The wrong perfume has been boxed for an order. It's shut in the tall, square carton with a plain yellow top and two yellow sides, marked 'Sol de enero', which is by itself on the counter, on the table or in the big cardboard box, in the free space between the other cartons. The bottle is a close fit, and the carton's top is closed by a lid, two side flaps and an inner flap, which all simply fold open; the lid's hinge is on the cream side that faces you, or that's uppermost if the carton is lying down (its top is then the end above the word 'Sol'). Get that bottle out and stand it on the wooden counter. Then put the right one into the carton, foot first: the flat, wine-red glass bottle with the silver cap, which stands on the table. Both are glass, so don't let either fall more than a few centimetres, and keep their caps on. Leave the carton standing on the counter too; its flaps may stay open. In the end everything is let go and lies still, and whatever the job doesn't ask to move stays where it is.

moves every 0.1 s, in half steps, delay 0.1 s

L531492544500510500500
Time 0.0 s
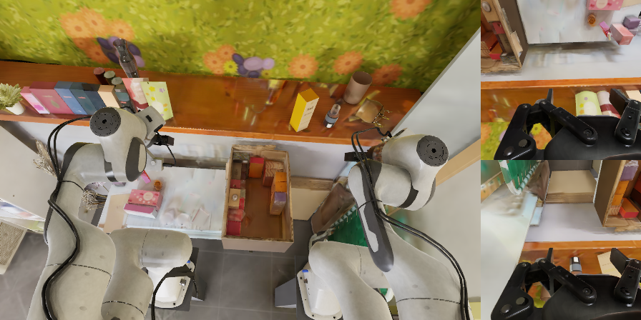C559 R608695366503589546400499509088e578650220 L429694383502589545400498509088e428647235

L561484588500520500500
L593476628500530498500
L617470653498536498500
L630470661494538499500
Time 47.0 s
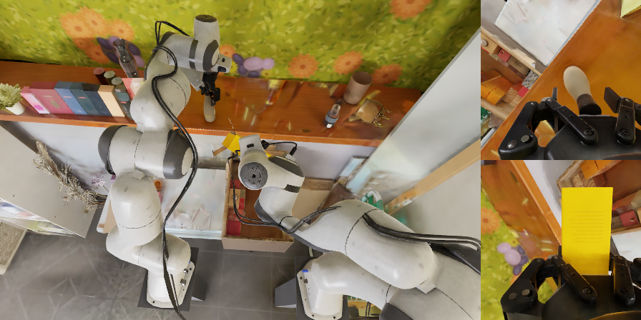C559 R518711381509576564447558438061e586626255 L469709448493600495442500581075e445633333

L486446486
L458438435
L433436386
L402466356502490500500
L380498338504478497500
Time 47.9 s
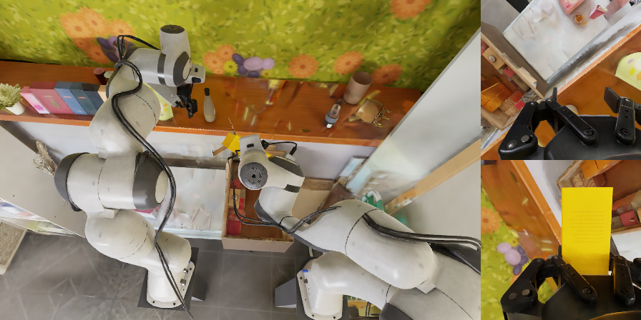C559 R518711381509576564447558438061e586626255 L441708423494600497423498564075e435623308

L370604424518434495500
L373604429518432495500
L376608439518432495500
L377614449520430495500
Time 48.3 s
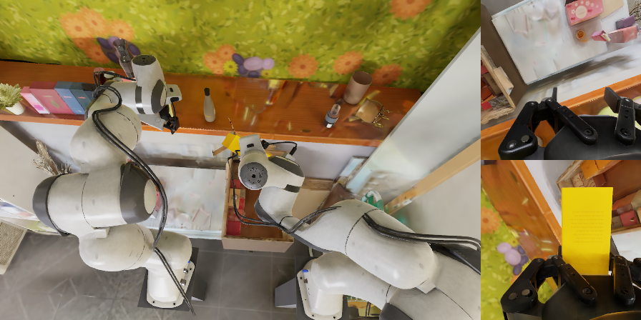C559 R518711381509576564447558438061e586626255 L421725414496600501406495534075e431622300

L381626461520432495500
L385636470518432495500
L391646483516434498500
L394656497514434498500
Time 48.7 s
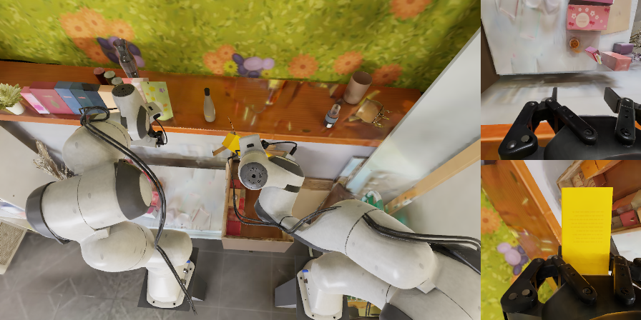C559 R518711381509576564447558438061e586626255 L404741409496600507400495505075e429622301

L400664508514436496500
L401668514514436496500
L406656518512442496500
L408644517510446499500
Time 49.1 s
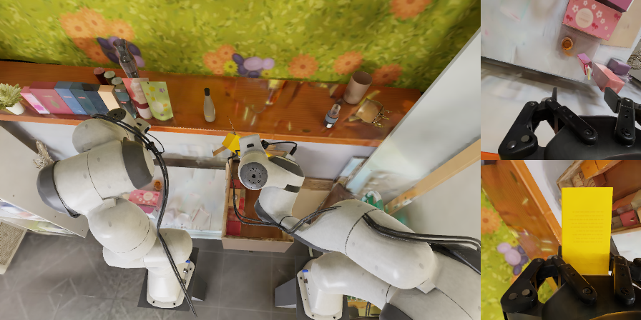C559 R518711381509576564447558438061e586626255 L389768407494599513405498470075e427627319

L424610521508458499500
L439580525506470501500
L459544526506482501500
L473520526506490501500
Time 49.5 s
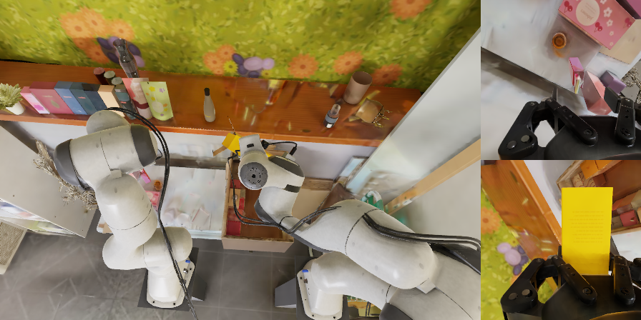C559 R518711381509576564447558438061e586626255 L381782407492599513411499454075e424632333

L483504523506494499500
L486496518506496499500
L486494516
L488496512
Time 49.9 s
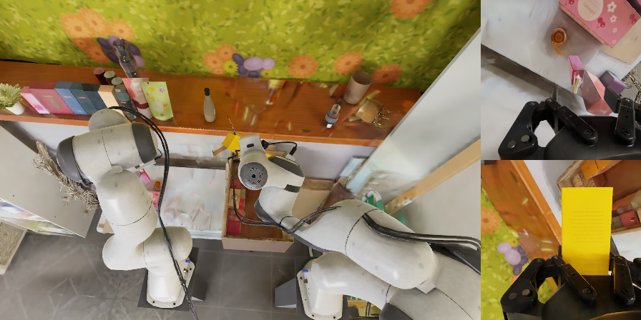C559 R518711381509576564447558438061e586626255 L380784408492599513412499452075e423634336

L488496512
L490496512
L490496512
L490496512
L490496512
L488496512
L489496510
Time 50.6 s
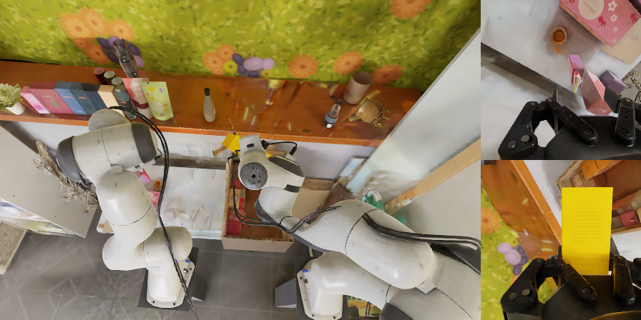C559 R518711381509576564447558438061e586626255 L380783409492599514413500451075e423634336

L491498507
L495500505
L497502505
L497502505
L497502505
L494502503
L494502503
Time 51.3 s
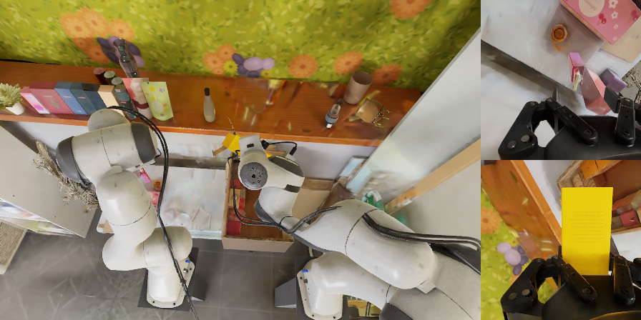C559 R518711381509576564447558438061e586626255 L379783409492599515413500451075e423634336

L494500503
L496500503
L496500503
L496500503
L496500503
L496528501
L496556499500502500500
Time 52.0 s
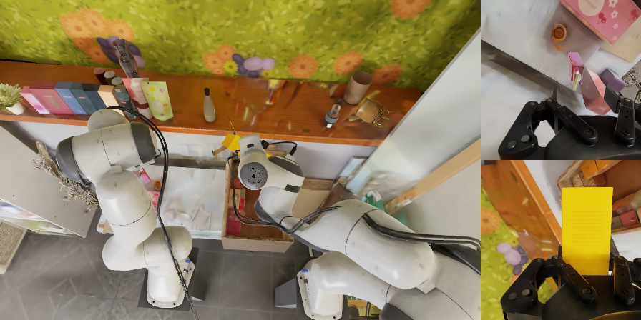C559 R518711381509576564447558438061e586626255 L379783409492599515413500451075e422636337

L496580499
L492596503
L489596510
L488594516
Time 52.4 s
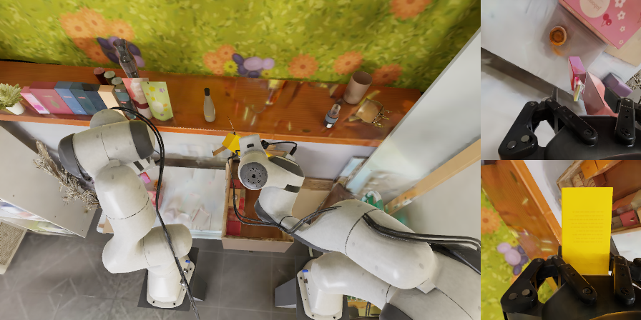C559 R518711381509576564447558438061e586626255 L379794408492599515412500452075e419641343

L488578518
L490562518
L492538515502500502460
L494520513502500502460
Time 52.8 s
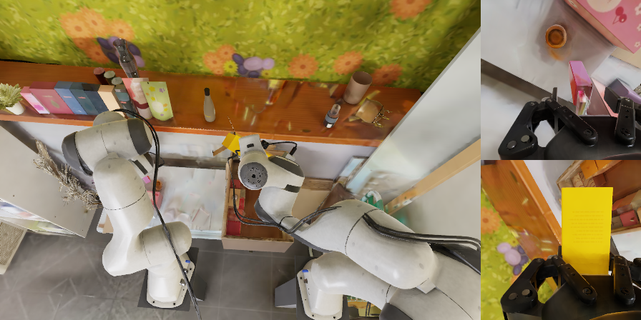C559 R518711381509576564447558438061e586626255 L378805410492599514412500452073e414648350

L495506509502500500460
L497500505500502500460
L496498503500502500460
L498498500500500500460
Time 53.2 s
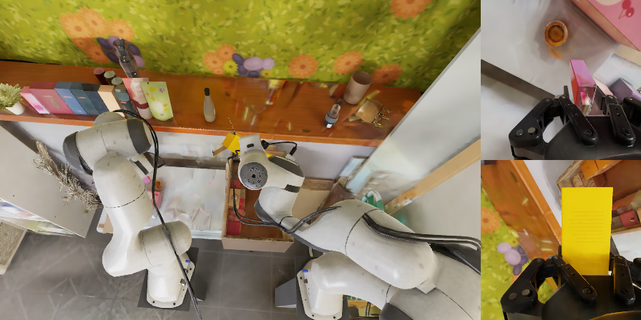C559 R518711381509576564447558438061e586626255 L377806411492599515412500452034e413649351

L500500500500500500467
L500500500500500500473
L500500500500500500474
L500500500500500500474
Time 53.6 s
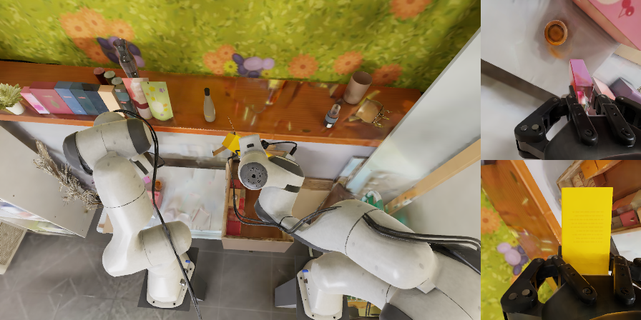C559 R518711381509576564447558438061e586626255 L377806411492599515412500452026e413649351

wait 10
L501450496502504498490
L501400494501508494490
L506346485506518485490
L508304471509526478490
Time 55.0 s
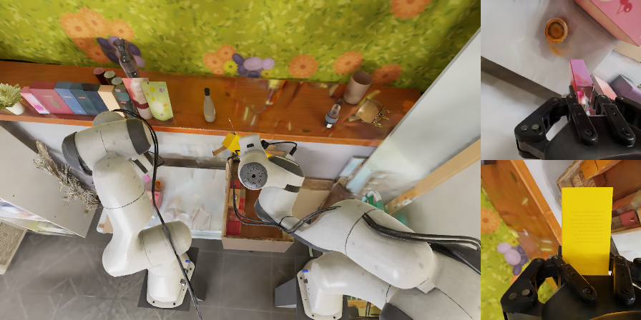C559 R518711381509576564447558438061e586626255 L377802412493598516411501454026e413646348

L512280454510532474490
L518276441512534472490
L536282438512538470490
L554290442514542468490
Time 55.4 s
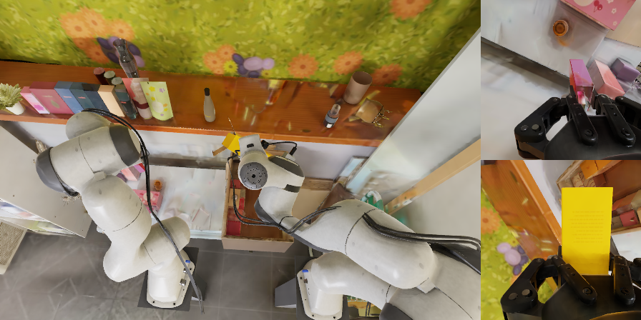C559 R518711381509576564447558438061e586626255 L376775412509597522406515468026e416632328

L575304449515546465490
L590314455517548463490
L604330463517548463490
L609340470517548461490
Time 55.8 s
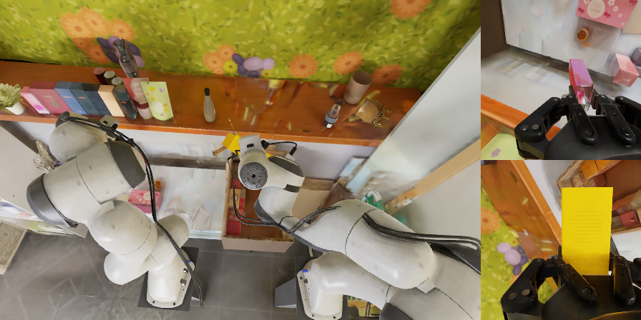C559 R518711381509576564447558438061e586626255 L388744406534591525407536496026e426624308

L618354475517550461490
L622364478516550459490
L625372482516550459490
L627376486516550459490
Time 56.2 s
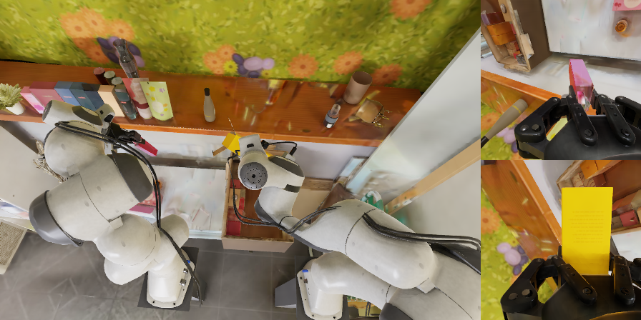C559 R518711381509576564447558438061e586626255 L406723405558579521419553523026e431622301

L627378486516550459490
L627376486514550460490
L625376484514550460490
L621376485515550462490
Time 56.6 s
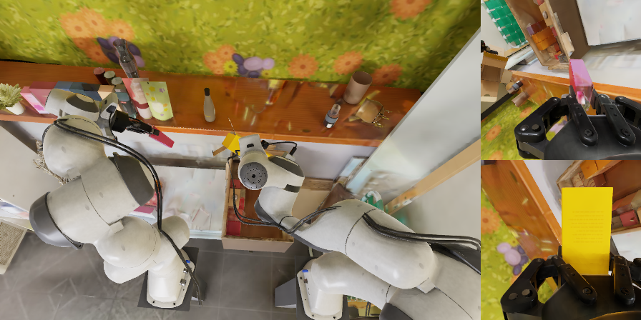C559 R518711381509576564447558438061e586626255 L427706404577563511440564549026e431622300

L619378485513550462490
L617382487513550462490
L623390486511550462490
L629398485511552462490
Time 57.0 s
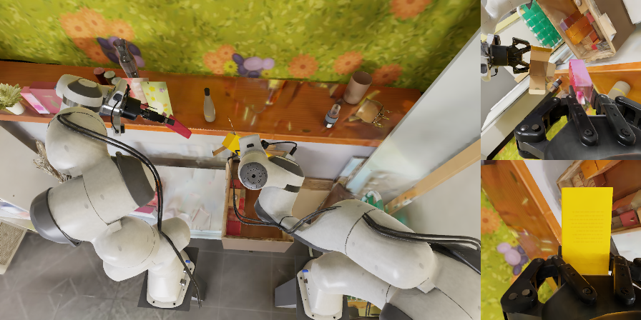C559 R518711381509576564447558438061e586626255 L446687403588547496468567567026e431622301

L627440482504540473490
L622480476499526482490
L598504476497516490490
L573512473495508495490
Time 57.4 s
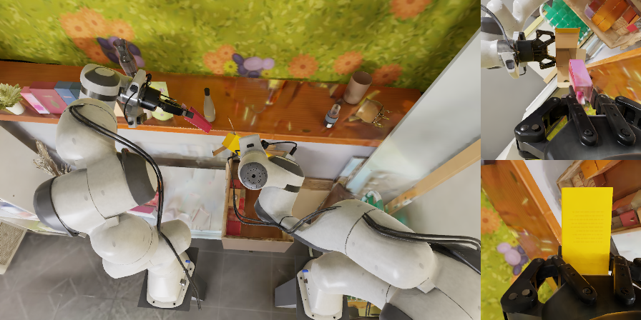C559 R518711381509576564447558438061e586626255 L466680402592536482489566575026e432622304

L539514478494502499490
L518510481494498501490
L504506485494496503490
L500504486494496503490
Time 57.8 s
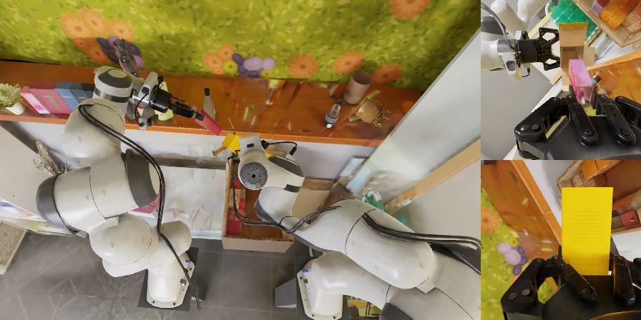C559 R518711381509576564447558438061e586626255 L471681401592534480492566575026e432622304

L500504486495496505490
L500504486495496505490
L500504486495496505490
L500504484495498505490
L500502484494498503490
L500502486494498503490
L500502486494498503490
L500502486494498503490
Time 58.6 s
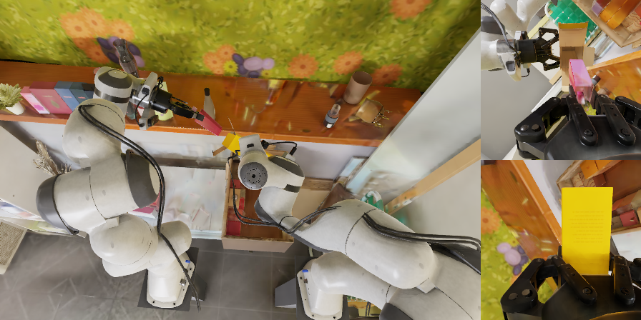C559 R518711381509576564447558438061e586626255 L471681400592534480492566575026e432622304

L500502488494498503490
L514510482494498503490
L527516478494498503490
L539524474494498503490
L547526473
L552530470
L552532470
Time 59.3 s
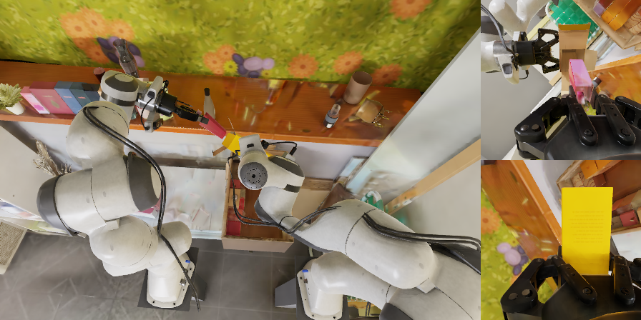C559 R518711381509576564447558438061e586626255 L476684399592534479492567574026e433622303

L554536468
L552536468
L552536466
L550536467
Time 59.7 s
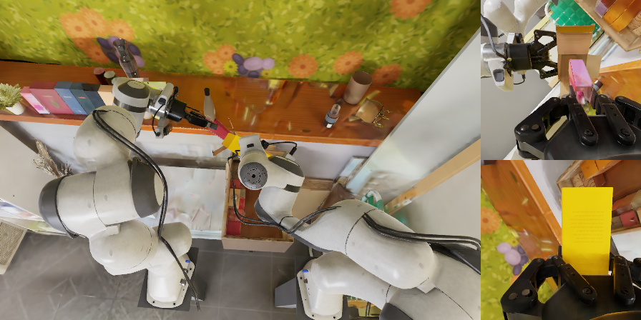C559 R518711381509576564447558438061e586626255 L483689396592534479492567574026e435622301

L546532467
L544530467
L540526470
L540524470
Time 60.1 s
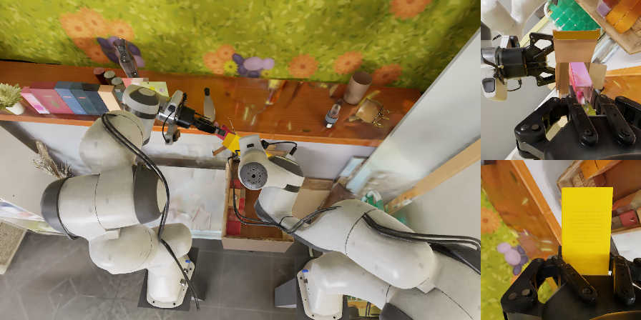C559 R518711381509576564447558438061e586626255 L491695393592533479492567574026e437622299

L527516476
L515510480
L506504485
L502500488
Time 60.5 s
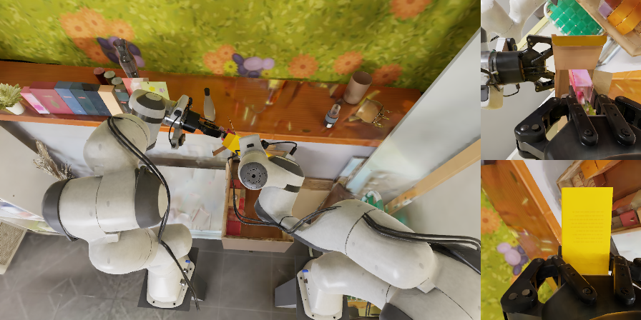C559 R518711381509576564447558438061e586626255 L494697391592534479492567574026e437622297

L503500490498498502516
L503500490498498502516
L503500490498498502516
L503502490498498502510
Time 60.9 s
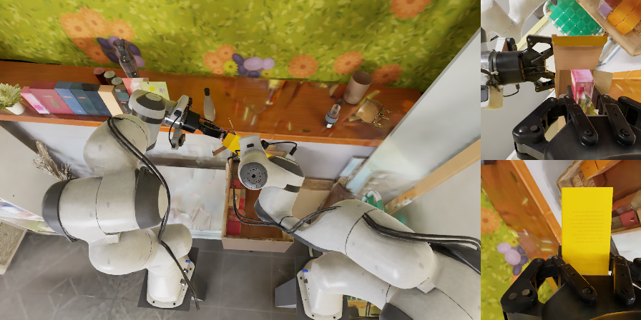C559 R518711381509576564447558438061e586626255 L494696391592533480492567574041e438622297

L502502488
R500496500 L502504488
R500494500 L502504488
R500494500 L500506488
R500494500 L500506488
R500496500 L500504488
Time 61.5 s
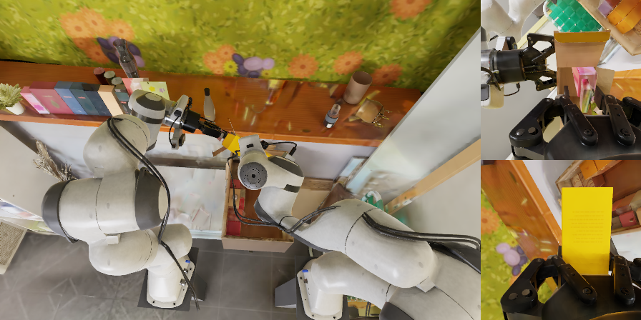C559 R518711381509576564447558438061e586626256 L494696391592533480492567574042e438622297

R502496502 L501504490
R502496502 L501504490
R502496502 L501504490
R502496502 L501504490
R502496502 L501504490
R502496502 L501504492
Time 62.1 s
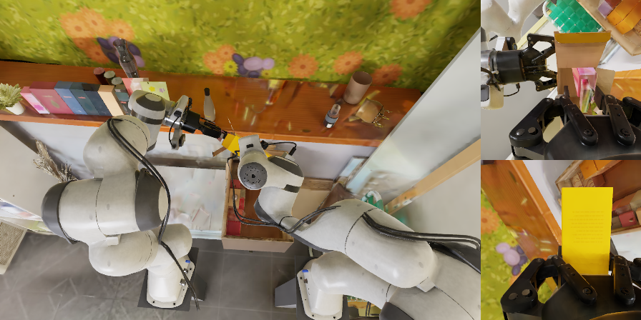C559 R518711381509576564448558438061e586626256 L494696390592534480491567574042e438622296

R502496502 L501502494
R502496502 L499502496
R502496502
hold
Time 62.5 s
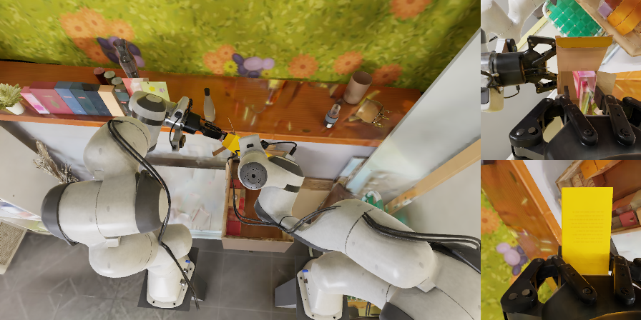C559 R518711381509576564447558438061e586626256 L495697390592534480491567574042e438622295

hold
hold
hold
hold
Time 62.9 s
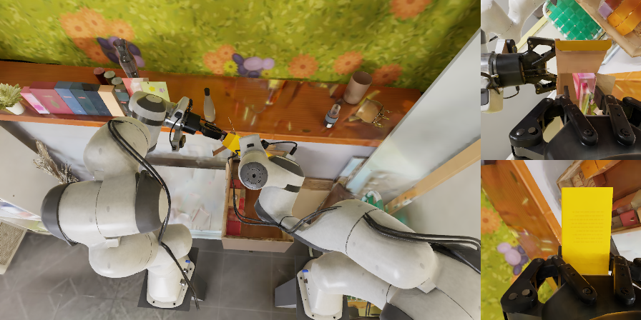C559 R518711381509576564447558438061e587626255 L495697390592534480491567574042e438622295

L459484508
L419470516
R503500506501500506490 L384456523
R504498514504500514490 L364448526
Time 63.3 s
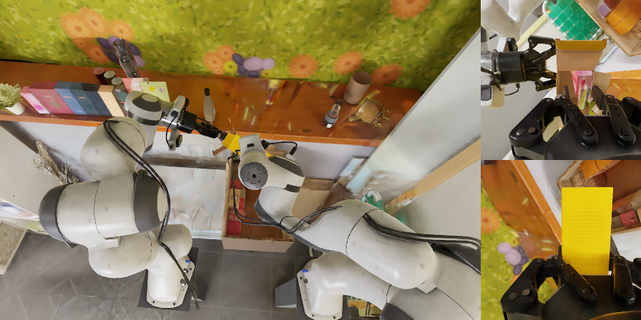C559 R518711381509576564447558438061e587626255 L490695391592534482490567573042e437622295

R507498521507500519490 L367450527498506502540
R509500523509500523490 L375456528498506502540
R511502521510500525490 L397468527496508503540
R511502519512500525490 L411476525496508501534
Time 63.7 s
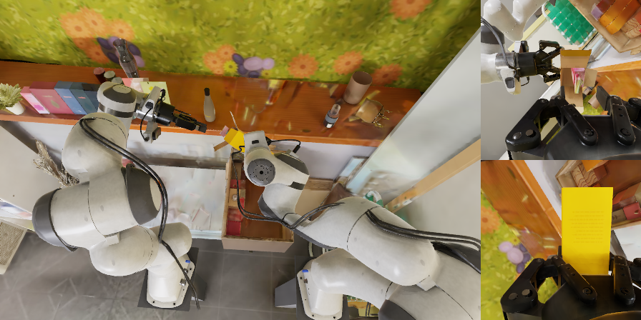C559 R519710385502575566442555440061e586626255 L470686394593535485487566574063e434622296

R511500519512500525490 L440488519496510501525
R511500519512502525490 L462496514496510501516
R509496537518512528490 L477502509496510501507
R510492555525522531490 L484504504496508501500
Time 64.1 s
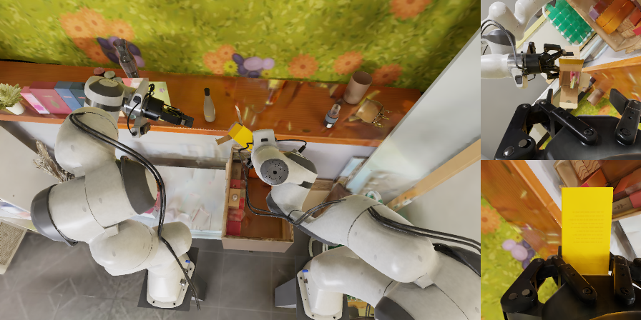C559 R521708390494571570435550444061e582627255 L464684396593534484488566574088e432622299

R508490570529532532490 L484504502496508501500
R505492574529536530490 L484504502496508503500
R497486579531536530490 L484504502496508503500
R494482584531536530490 L484504502498508502500
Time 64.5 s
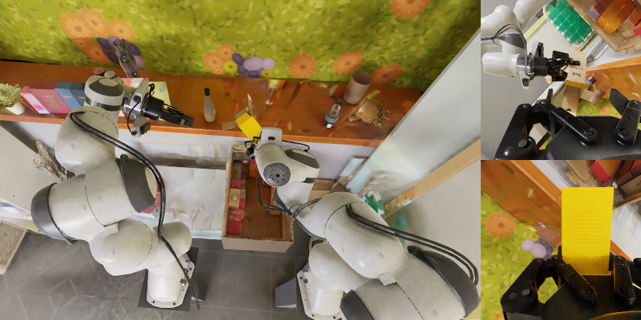C559 R523707399497562579421546460061e569629255 L464684396593534484488567574088e432622300

R496482587533538530490 L486504502498508500500
R499484589532538528490 L486504502498508500500
R501490591534540527490 L486504502498508500500
R501494593536540527490 L486504502498508500500
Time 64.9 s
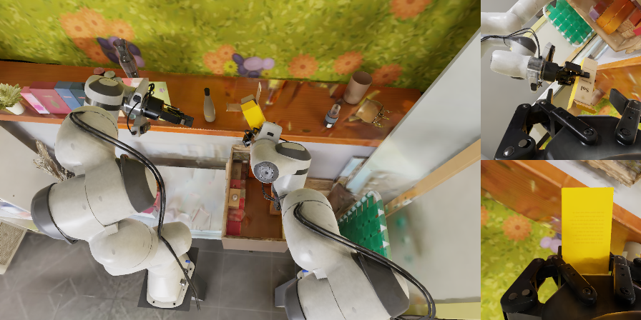C559 R524706412504551586409537483061e546637258 L464684396592534484488567574088e432622300

R502500595536540527490 L486504502498508500500
R500506599536538527490 L486504502498506500500
R501512603538538527490 L488504504
R500516609538538527490 L494504503
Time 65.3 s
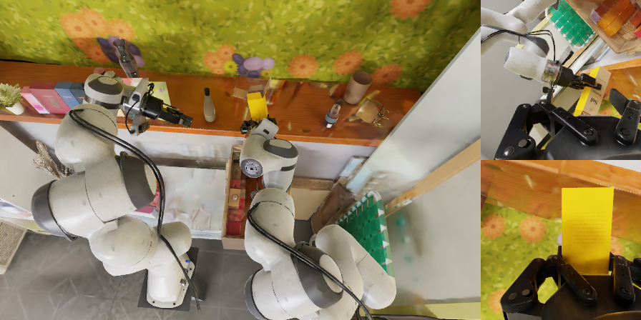C559 R525707427518538591403522510061e524654265 L462684396592534481490568573088e431622302

R500520613538540527490
R500522615538540527490
R497526593531530522490
R492530570524520515490
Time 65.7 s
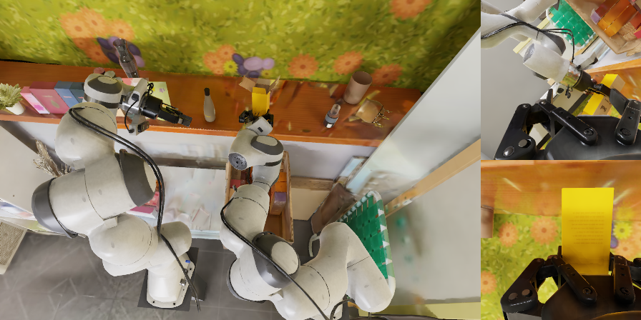C559 R527712439530529591405508529061e513668274 L462685397592534481490568572088e431622303

R492524544517512508490
R492516525513506506490
R492506513509504505490
R491504509507502505490
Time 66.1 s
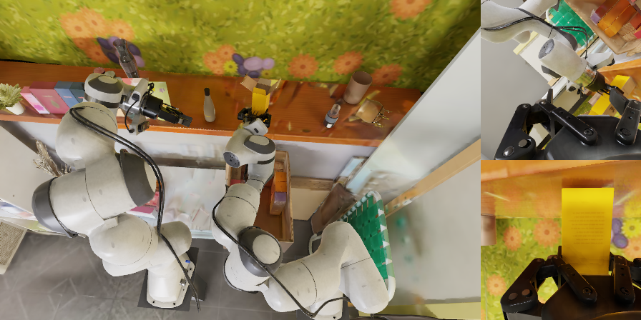C559 R526717445535524590406503535061e509678279 L462685397592534480490568573088e431622303

R493500509505502503490
R493500509505502503490
R493500509505502503490
R493500509505502503490
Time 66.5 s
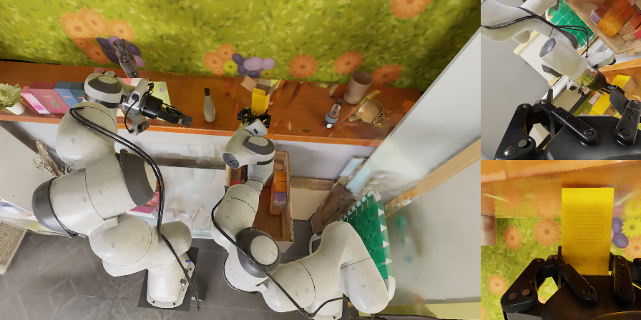C559 R526717445535523591407503536061e508680279 L462685397592534480491567573088e431622303

R493500509505502505490
R493500509503502506490
R493500509
R493500509
R493500509
R493500509
R495500507
R497498507
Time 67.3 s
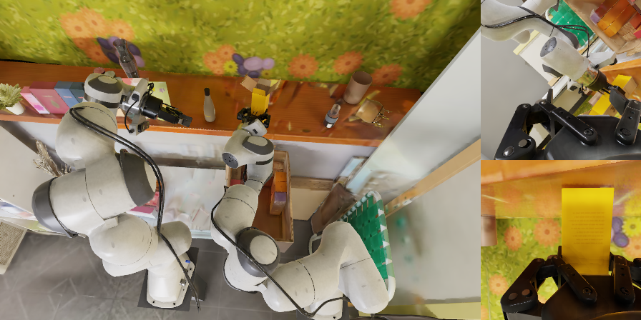C559 R526718446536523590407502536061e508680279 L462685397592534480491567573088e431622303

R499498504
hold
hold
hold
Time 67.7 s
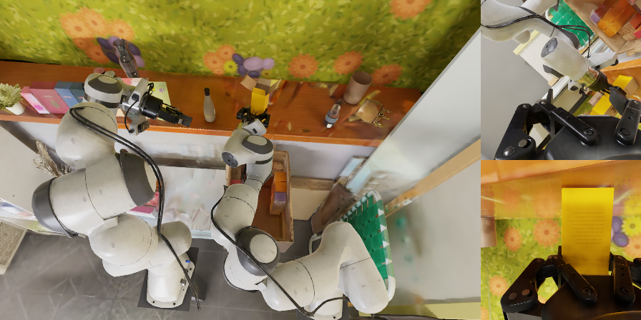C559 R526718446536523591407501536061e508680280 L462685397592534480491567573088e431622303

hold
R500498500502500500527
R500498500502500500527
R500498500502500500527
R502500500500500498519
